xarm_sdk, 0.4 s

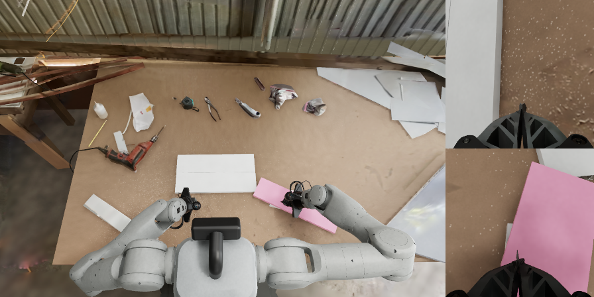R 307 -302 83, 23 42 -88, 97 -20 15, 0. L 318 97 68, 42 -36 -83, -90 -4 -44, 0. Camera -91 -15 1292, 49 -1 -87, -1 -100 1
right.set_servo_cartesian([307.2, -302.0, 83.3, 170.3, -26.9, 82.5])
right.set_gripper_position(0)
left.set_servo_cartesian([318.4, 97.1, 68.5, -152.0, -19.6, -97.8])
left.set_gripper_position(0)

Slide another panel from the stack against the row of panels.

right.set_servo_cartesian([263.5, -418.9, 79.3, 171.3, -25.4, 74.0])
left.set_servo_cartesian([362.8, -18.4, 77.9, -155.6, -22.3, -106.1])
